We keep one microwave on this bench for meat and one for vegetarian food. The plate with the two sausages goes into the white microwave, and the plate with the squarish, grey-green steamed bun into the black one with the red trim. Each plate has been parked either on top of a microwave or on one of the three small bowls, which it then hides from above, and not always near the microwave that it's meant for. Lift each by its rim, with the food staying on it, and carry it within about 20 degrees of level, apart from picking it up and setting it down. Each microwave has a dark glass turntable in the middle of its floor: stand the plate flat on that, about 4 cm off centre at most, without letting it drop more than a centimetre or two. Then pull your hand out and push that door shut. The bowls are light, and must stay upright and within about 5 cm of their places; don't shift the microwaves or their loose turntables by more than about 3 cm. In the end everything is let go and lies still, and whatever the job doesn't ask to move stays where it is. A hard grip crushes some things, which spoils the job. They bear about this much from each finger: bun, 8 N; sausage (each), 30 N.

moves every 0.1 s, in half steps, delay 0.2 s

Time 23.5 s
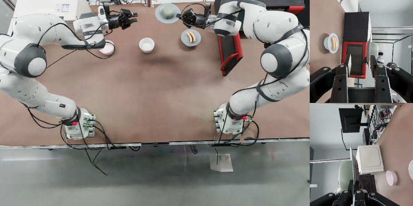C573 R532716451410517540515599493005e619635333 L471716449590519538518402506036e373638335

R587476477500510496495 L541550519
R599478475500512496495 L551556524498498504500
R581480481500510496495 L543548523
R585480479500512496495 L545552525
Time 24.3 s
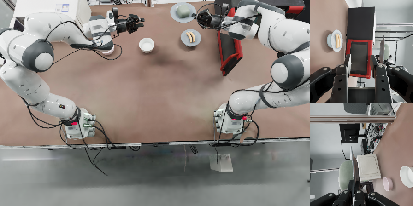C573 R556712448416520550517598489005e625633319 L482727449591522536521402507036e377642344

R587482479500514496495 L545554525496496504500
R599482479500516498495 L551558524496496504500
R609482481502518498495 L557562524496498506500
R613484480502518498495 L559566524496498506500
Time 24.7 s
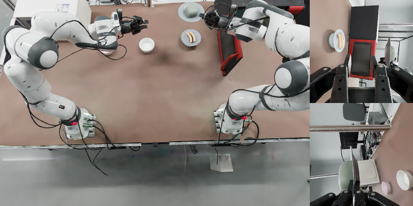C573 R566712447419521554517598487005e627633313 L487731450590524536522403508036e380644348

R611484479502518498495 L559566526496498506500
R579486480502512498495 L543552525496496504500
R577486482502512500495 L543552525496496504500
R581490483502514500495 L545554523496496506500
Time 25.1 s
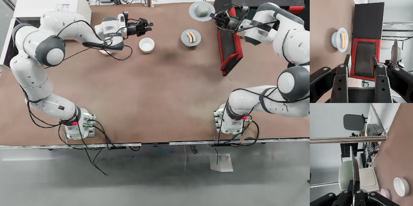C573 R581711447424522561516598486005e629634306 L494738451590527534525404509036e384649354

R597492485502516500495 L551558522496498506500
R577490484502512498495 L541548519496498504500
R579490484504514500495 L543552519498498504500
R581488485504514500495 L543556521498496506500
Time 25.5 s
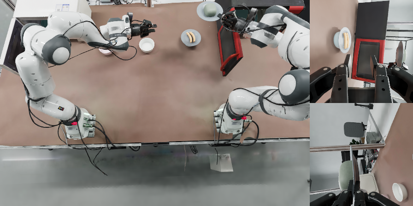C573 R592711446428522566515598485004e630635302 L500743452589529534527404510036e387652357

R593492485504516500495 L549562522496496506500
R573490484504512500495 L541552519496496506500
R576492486506512502495 L543554519496496504500
R578492486506514502495 L545556521496496504500
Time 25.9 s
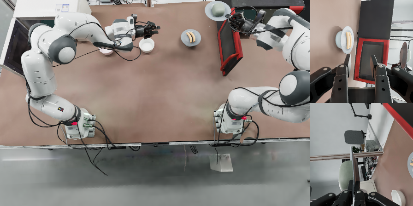C573 R604711446433521571514598484004e630636300 L505748453589531533530405510036e391657361

R590494487508516502495 L549560522496496506500
R570492486508510500495 L539552519498496504500
R572494486510510498495 L541554519498496504500
R576498488510512498495 L543558519498496504500
